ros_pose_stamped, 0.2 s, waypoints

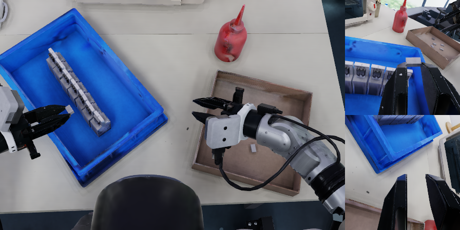R 278 -97 136, 43 78 -46, 74 -1 67, 20. L 260 144 151, 47 -85 -22, -81 -52 28, 15. Camera -1 0 861, 34 -6 -94, -1 -100 6
right_pose: {position: {x: 0.2779, y: -0.0975, z: 0.1358}, orientation: {x: -0.488, y: -0.701, z: -0.518, w: 0.054}}
right_gripper: {position: 0.0199}
left_pose: {position: {x: 0.2595, y: 0.1443, z: 0.1507}, orientation: {x: 0.722, y: -0.295, z: 0.488, w: 0.392}}
left_gripper: {position: 0.0152}

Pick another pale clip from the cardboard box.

right_pose: {position: {x: 0.2811, y: -0.1238, z: 0.1266}, orientation: {x: -0.484, y: -0.758, z: -0.436, w: 0.019}}
right_gripper: {position: 0.0195}
left_pose: {position: {x: 0.2573, y: 0.1649, z: 0.1400}, orientation: {x: 0.724, y: -0.354, z: 0.505, w: 0.309}}
left_gripper: {position: 0.0000}
